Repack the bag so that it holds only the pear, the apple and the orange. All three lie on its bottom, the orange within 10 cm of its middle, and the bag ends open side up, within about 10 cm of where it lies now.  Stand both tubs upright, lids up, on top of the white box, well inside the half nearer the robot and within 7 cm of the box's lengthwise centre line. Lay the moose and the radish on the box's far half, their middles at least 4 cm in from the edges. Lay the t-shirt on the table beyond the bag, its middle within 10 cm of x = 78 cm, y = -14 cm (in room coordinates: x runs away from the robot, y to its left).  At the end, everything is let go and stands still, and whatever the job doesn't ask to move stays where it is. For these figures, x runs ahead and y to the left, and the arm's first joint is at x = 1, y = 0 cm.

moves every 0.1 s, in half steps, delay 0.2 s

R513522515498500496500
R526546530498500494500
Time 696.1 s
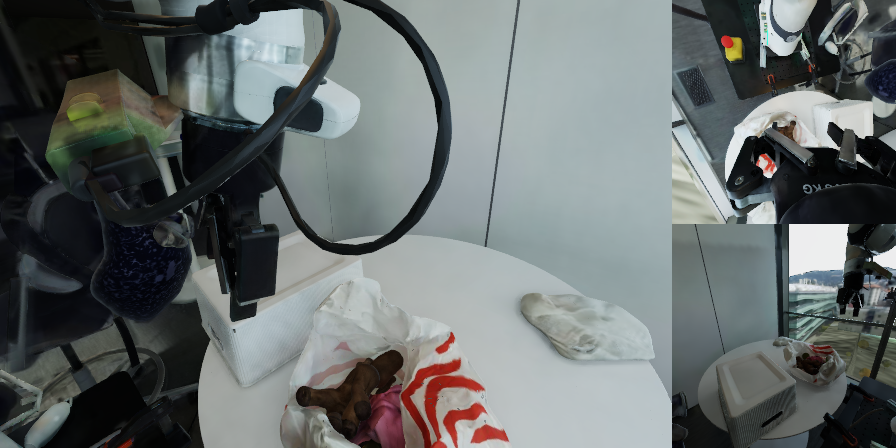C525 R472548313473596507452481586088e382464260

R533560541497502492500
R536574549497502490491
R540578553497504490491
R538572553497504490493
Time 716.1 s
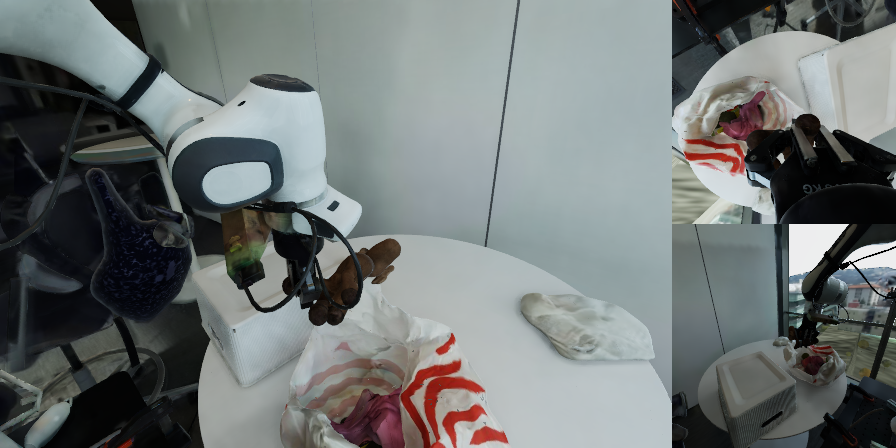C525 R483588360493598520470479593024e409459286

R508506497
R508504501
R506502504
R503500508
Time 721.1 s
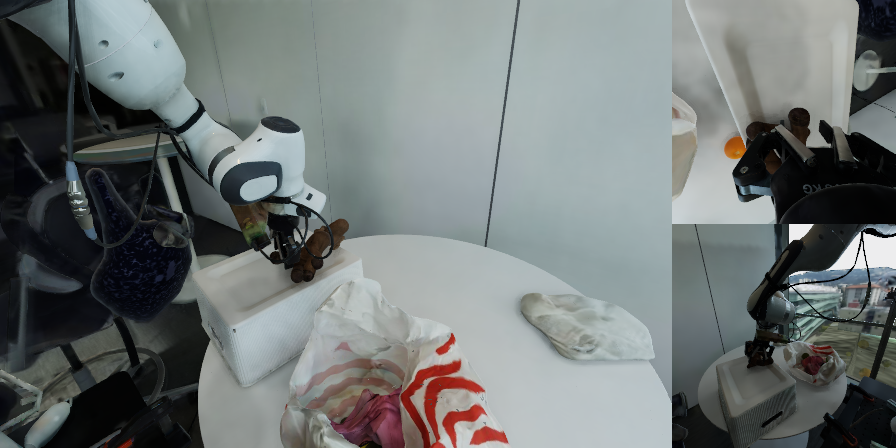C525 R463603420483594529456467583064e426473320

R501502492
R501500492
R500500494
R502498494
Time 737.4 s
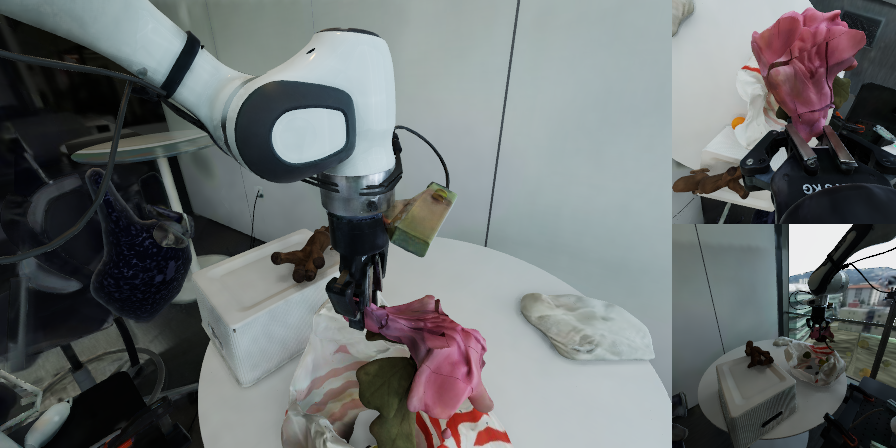C525 R506582339501600500450501413040e414460288

R486570523495496488490
R486572525495496486490
R488560519495498488490
R486568523495498488490
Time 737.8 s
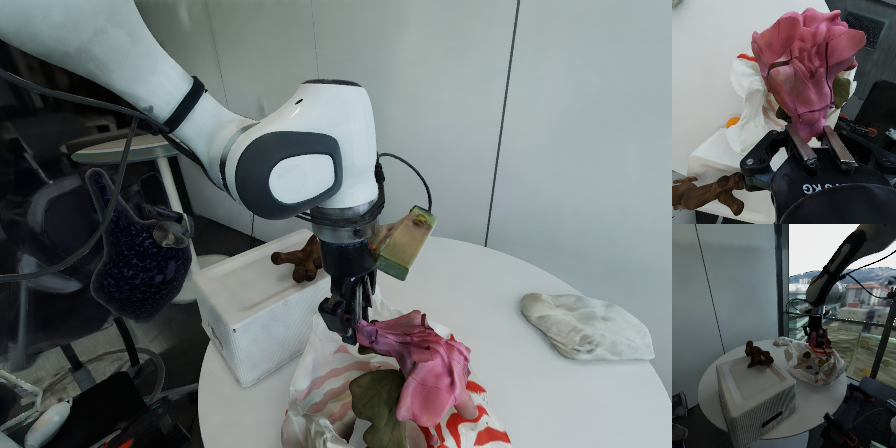C525 R503593343504600499452501412040e418461291

R486574525495496488490
R490562521497498490490
R486572523497496490490
R488578523497496488490
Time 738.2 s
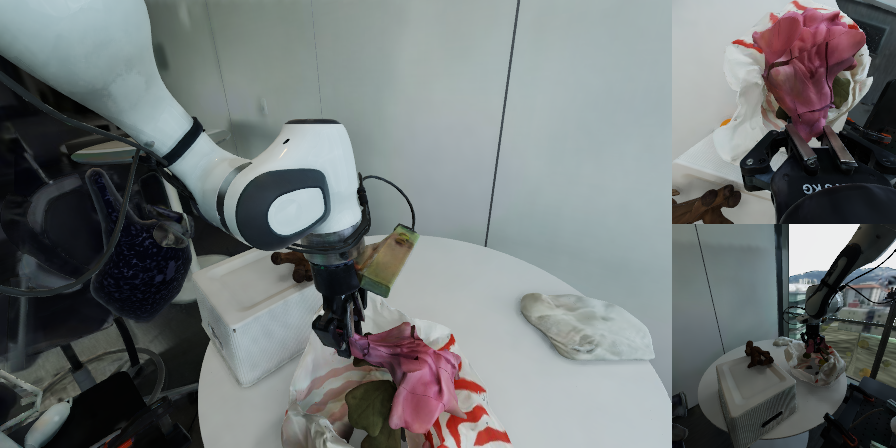C525 R501603346508600496454501411040e423463295

R491562517499496488490
R491558513499498486490
R497550510499498482490
R498548506500498480490
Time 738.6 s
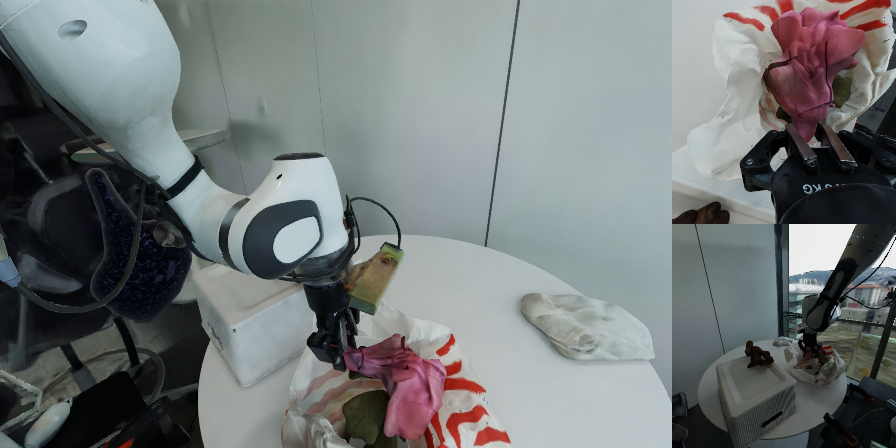C525 R498613349512599495456501410040e428466301

R493552507500496480490
R491554507500496480490
R492556505502496480490
R492556505502498480490
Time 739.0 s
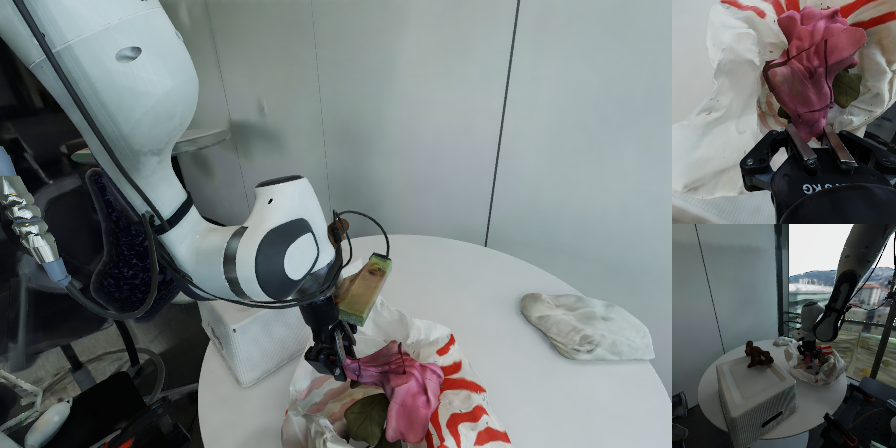C525 R498620350522597493458503409040e432469306

R496556506502498480490
R499552508501498482490
R503548510501496484490
R505544510499496486490
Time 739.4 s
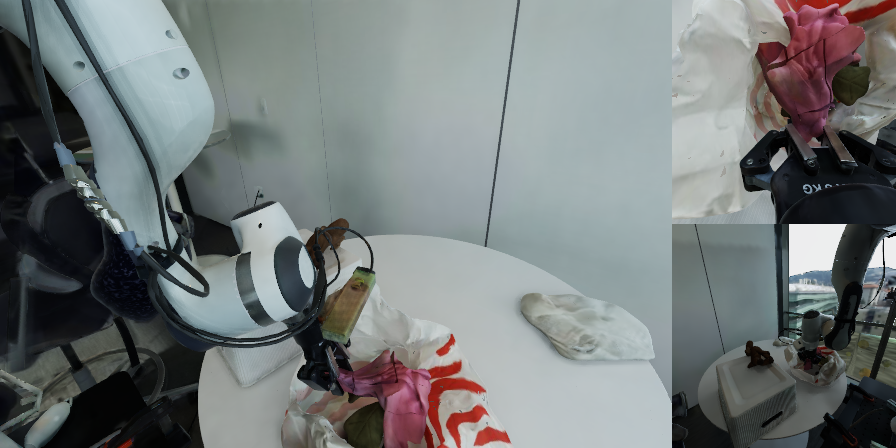C525 R496628349532595493460507409040e432473315

R507532511501498490490
R507528511501498492490
R505524508501498492490
R504524504501498492490
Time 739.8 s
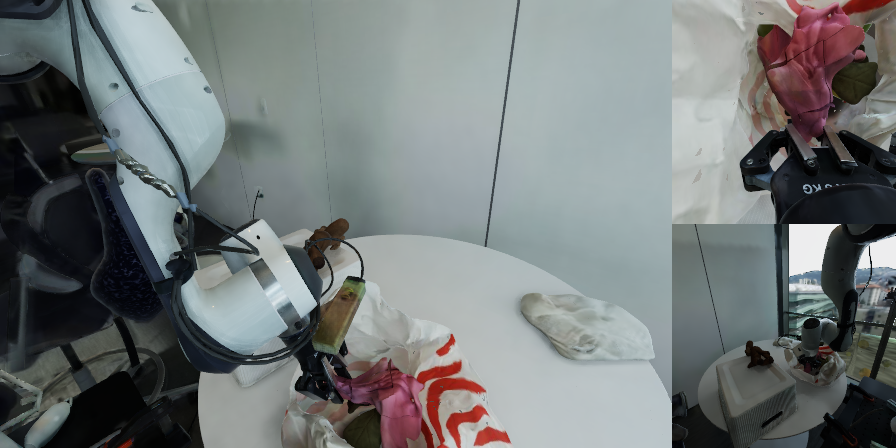C525 R496633349538592493462509408040e429478326

R502526502501498492490
R502528502500498494490
R504524502
R504518504
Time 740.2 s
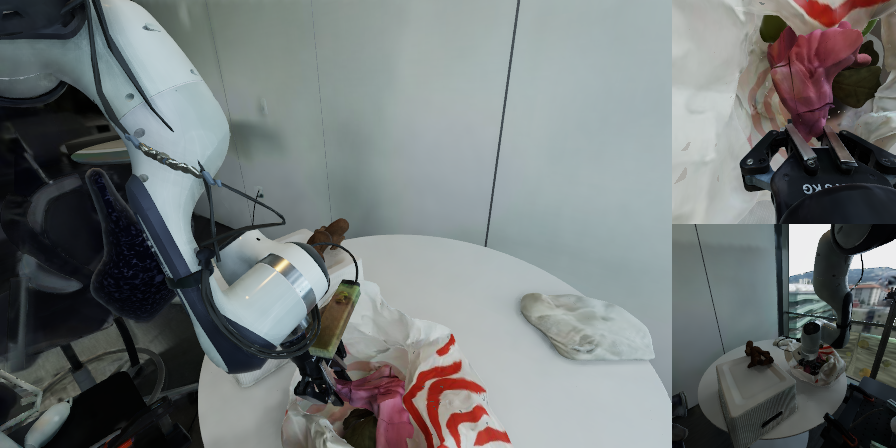C525 R496635350542590493463510408040e427483333

R504512502
R502508502
R502506500
R500506500
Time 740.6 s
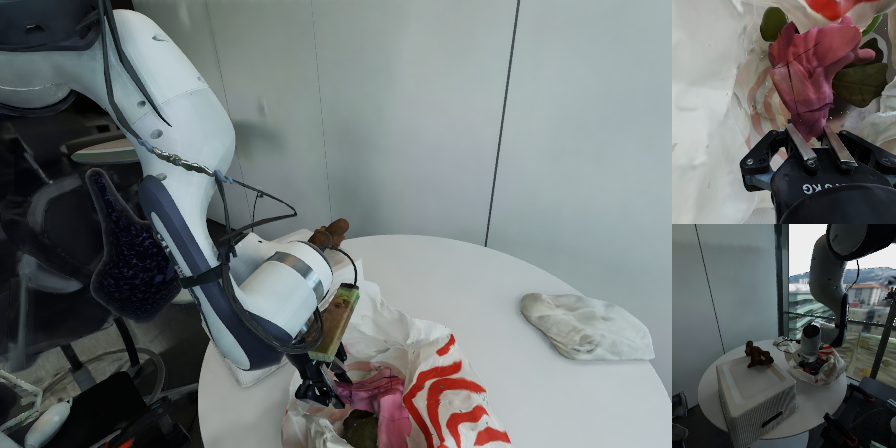C525 R497637350544590493463511408040e427485335

R500506500
R500504500
hold
hold
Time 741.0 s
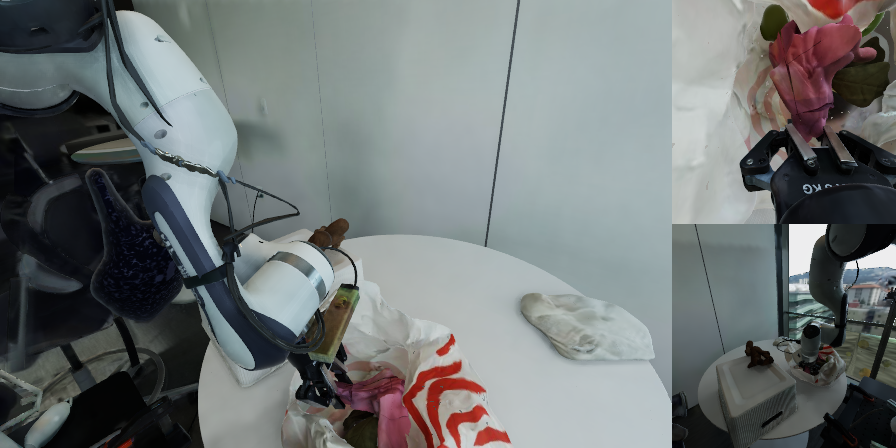C525 R497638350543590494464511408040e427485335

hold
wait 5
R498478500
R496456498
R496434498
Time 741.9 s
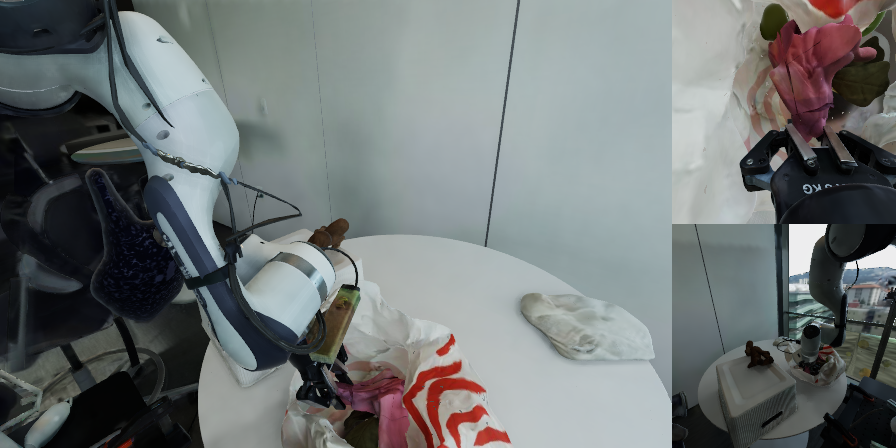C525 R497638350543590494463511408040e427485335

R489418493
R479410488
R478402480
R476400474
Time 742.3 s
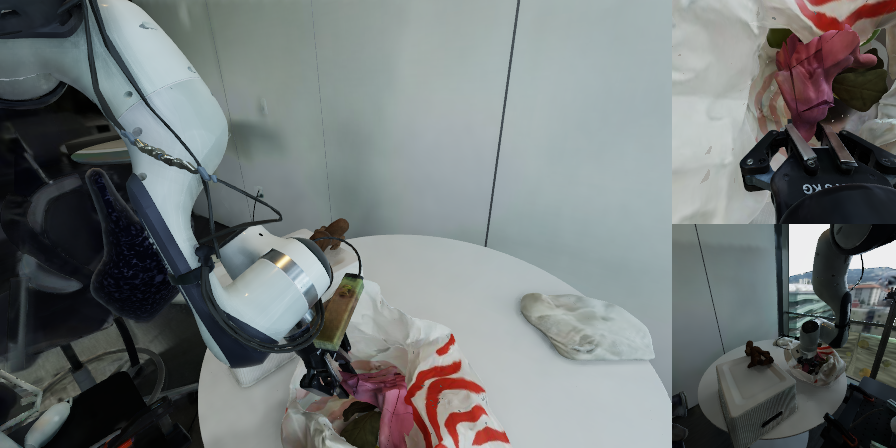C525 R499632352544590494464512408040e425481332

R472404472
R470430474
R472456474
R474478476
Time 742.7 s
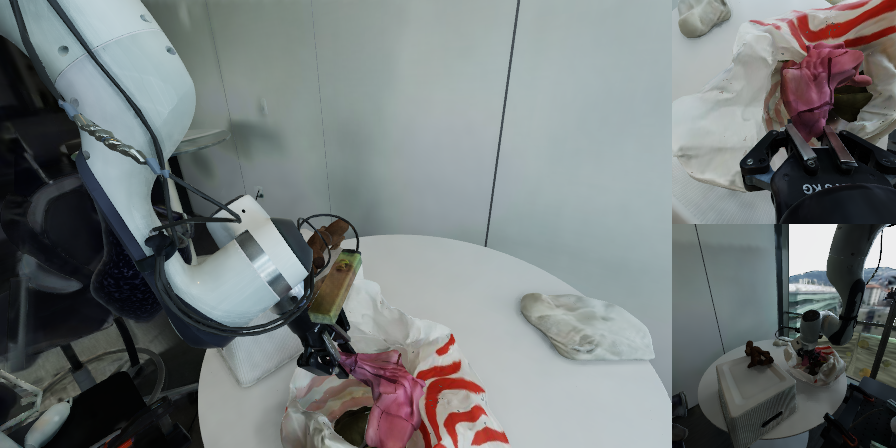C525 R499620353545589495464513408040e423471319

R478490476496502504490
R482496478494502504490
R483496481494502504490
R487496485
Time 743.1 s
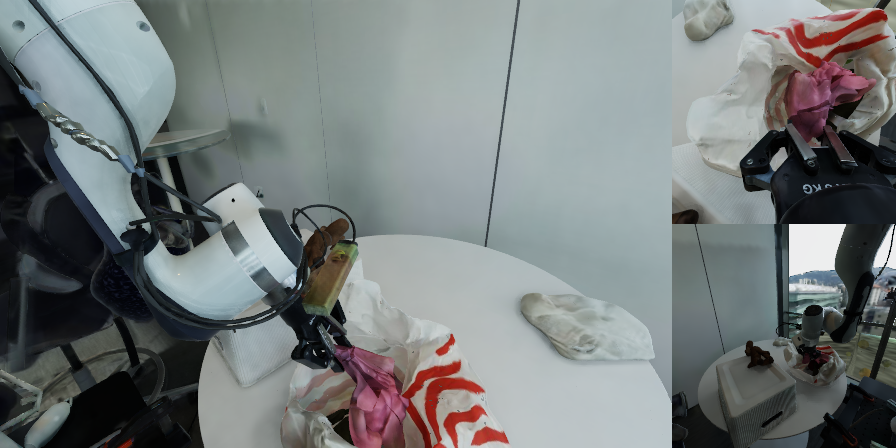C525 R498616352545589496464514408040e422468312

R491494489
R494496494
R498496496
R502498498
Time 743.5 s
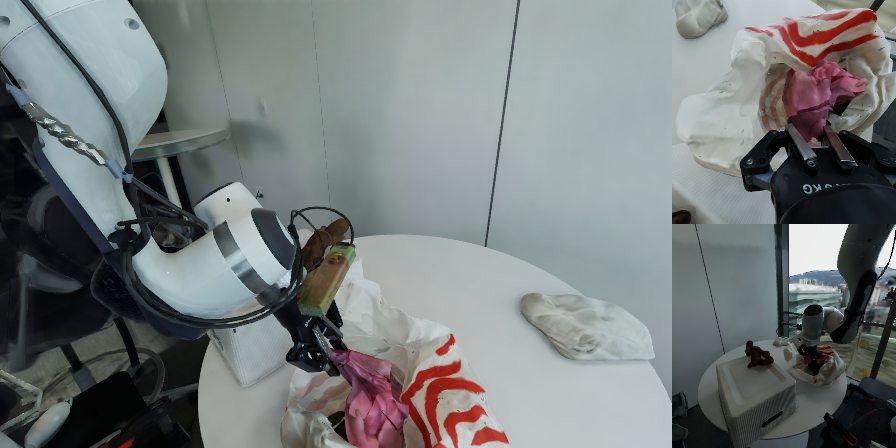C525 R496616350543590493463511408040e422467310

R504500500
R504502500
R504502502
R504502502
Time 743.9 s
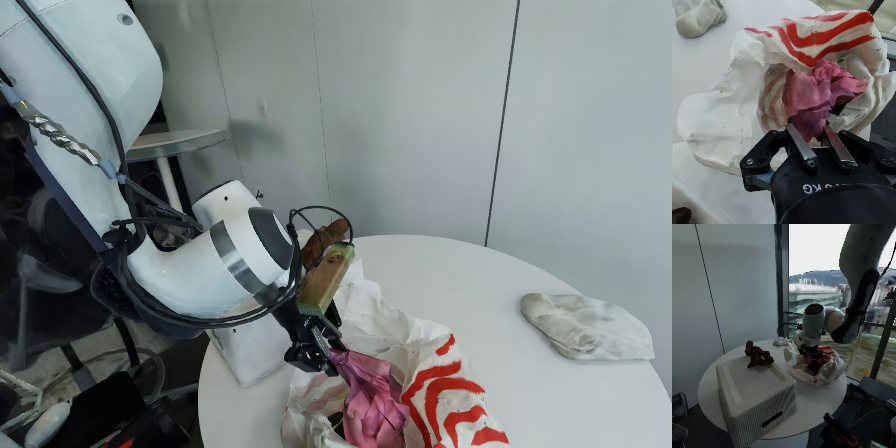C525 R496615349543590493463511408040e421466309

R504502502
R504502502
R504502502
R504502502
R504502502
R504502502
R504502502
R502502502
R502502502
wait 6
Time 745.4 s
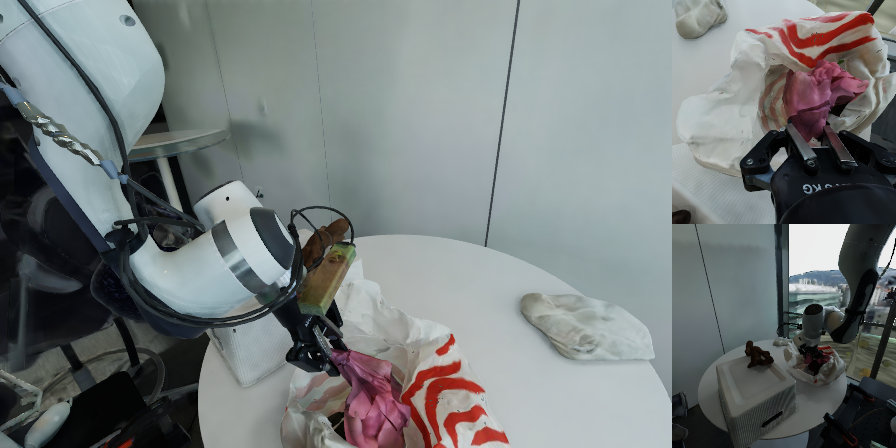C525 R496615349543590493463511408040e421466309

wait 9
R504472500
R508444501
R514418501
R518398495
R523386494503506514490
R513410489505506516490
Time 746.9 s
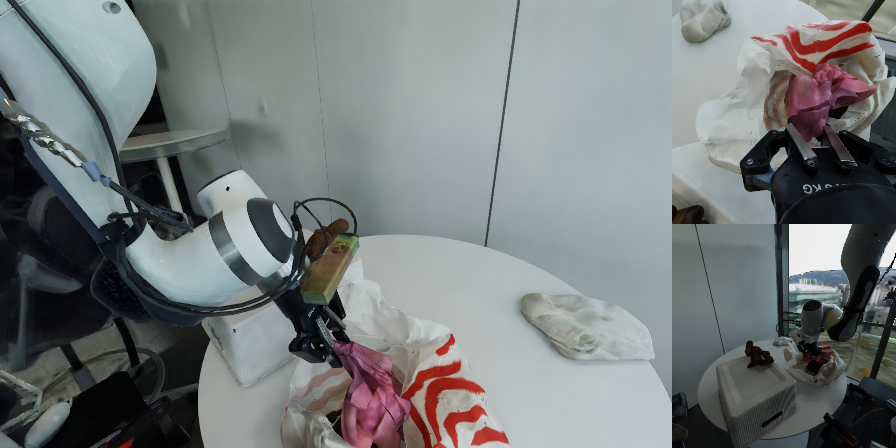C525 R498610351543590493463511408040e421465305

R515406489506510529490
R521402490505514537490
R531392494507516543490
R538384499508516547490
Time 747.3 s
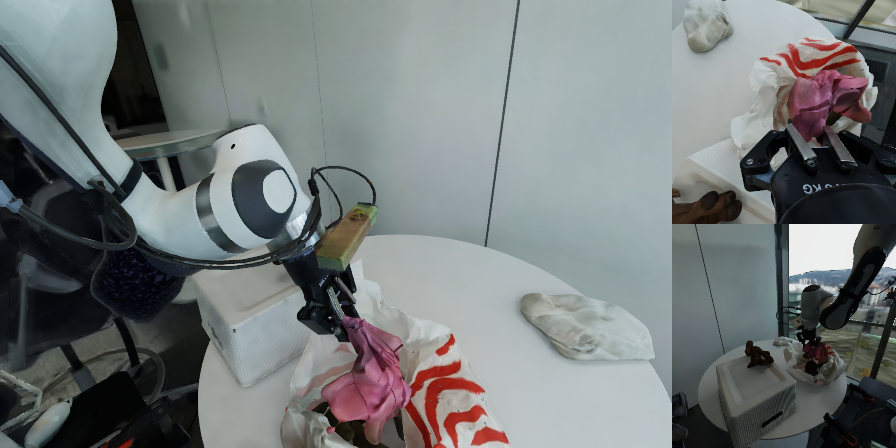C525 R502597351535593493456510411040e418461293

R542384501508516547490
R528416502505510535490
R516452503502504520490
R502484500497498510490
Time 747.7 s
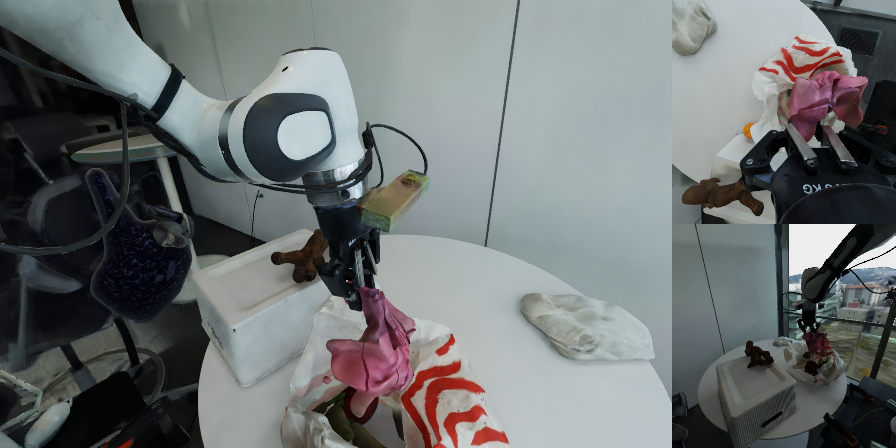C525 R508581351513599496445504416040e418460288

R494502498496498506490
R494506496494498504490
R496502496496498504490
R498500496
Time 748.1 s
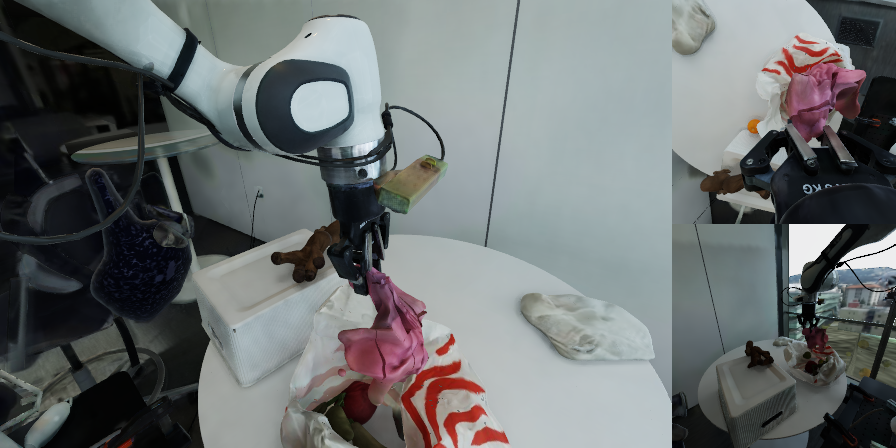C525 R510577352508600498444502417040e418461288

R502496496
R502496498
hold
hold
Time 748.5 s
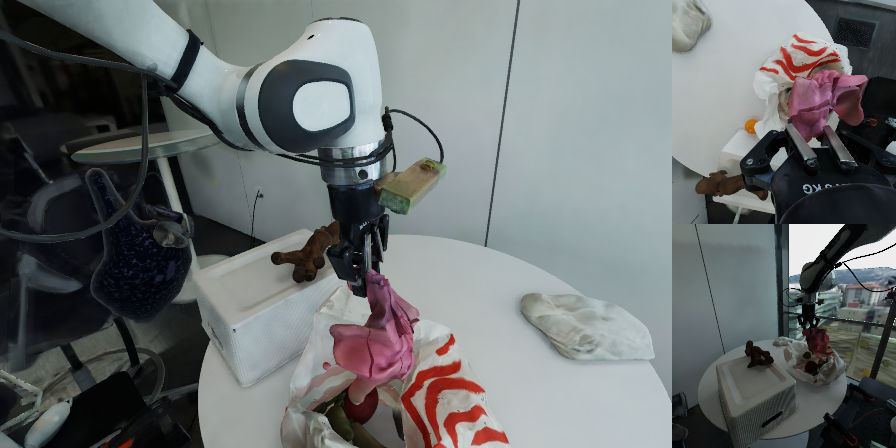C525 R509577351506600496445500417039e418461289

hold
hold
hold
hold
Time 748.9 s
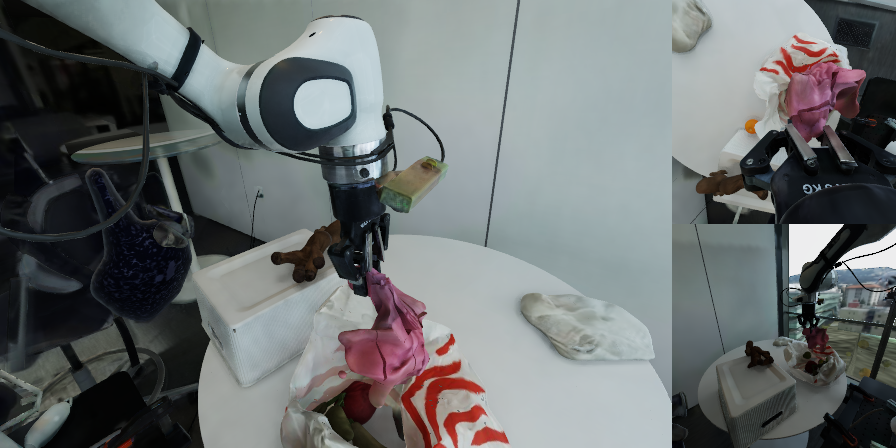C525 R510577351506600496445500417039e418461289

hold
hold
hold
hold
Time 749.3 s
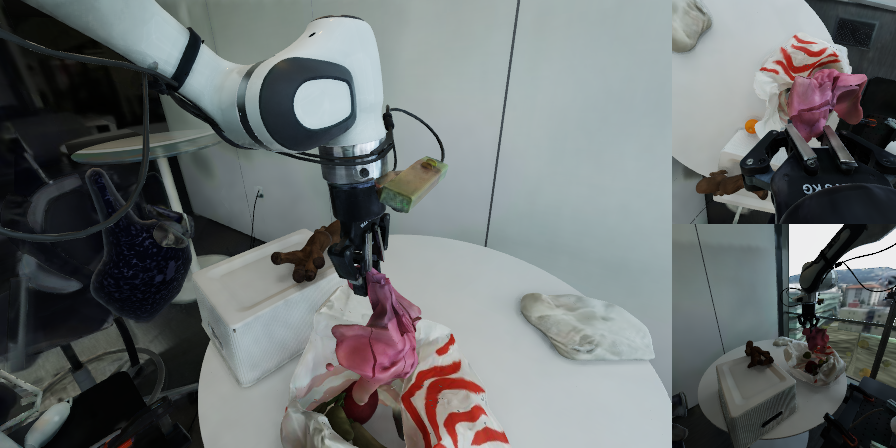C525 R510577351506600496445500417039e418461289

hold
hold
hold
hold
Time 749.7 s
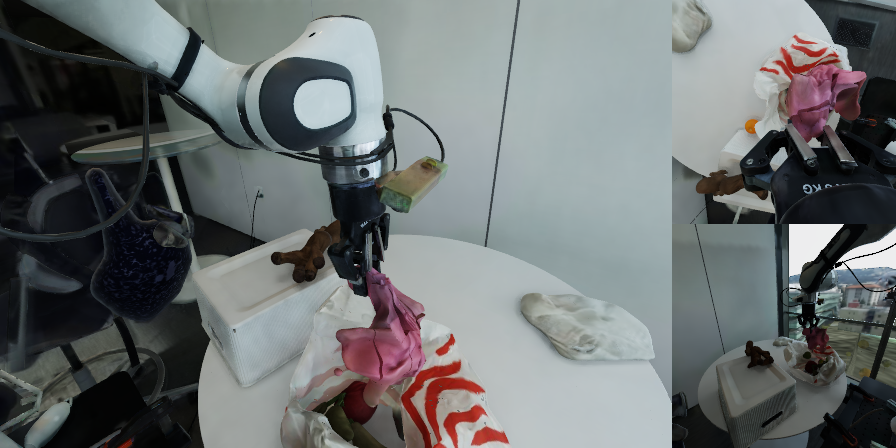C525 R510577351506600496445500417039e418461289

hold
hold
hold
hold
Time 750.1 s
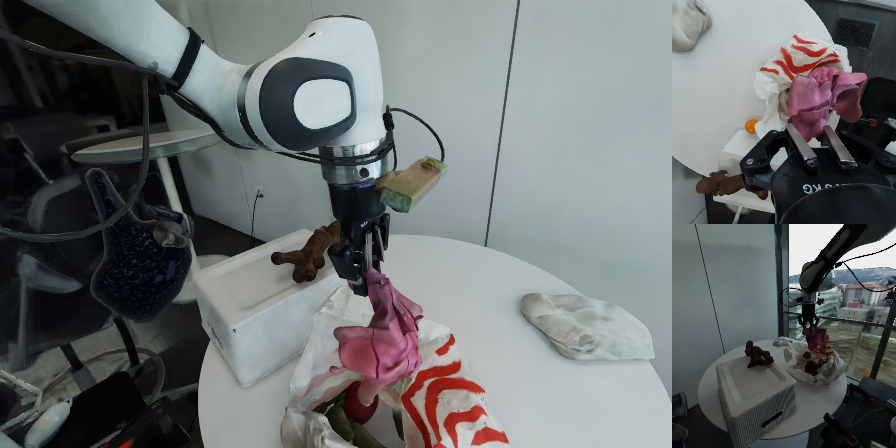C525 R510577351506600496445500417039e418461289

hold
hold
hold
hold
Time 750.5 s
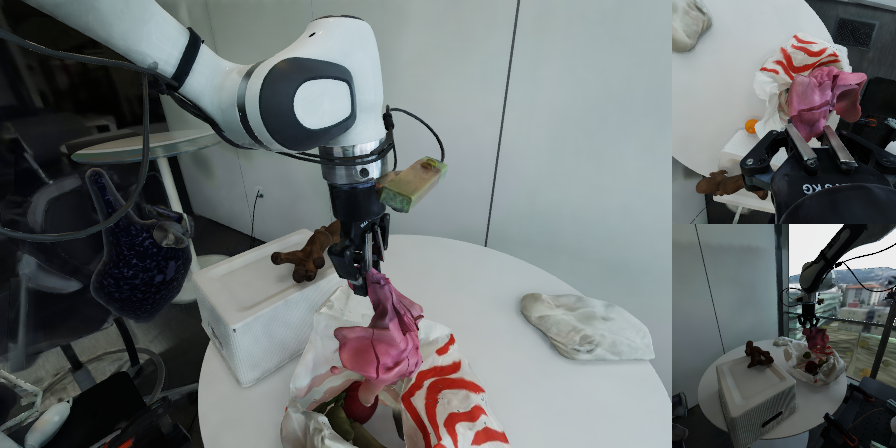C525 R510577351506600496445500417040e418461289

hold
hold
hold
hold
